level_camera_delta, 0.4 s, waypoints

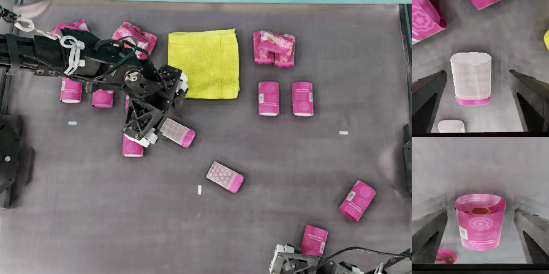R 195 787 -2, 12 93 35, -95 0 31, 58. L -71 785 252, 23 96 -12, 48 -1 88, 53. Camera 806, 0 96 28, 100 0 0

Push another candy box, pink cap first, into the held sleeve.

R503502505501500499495 L494509497499501502494
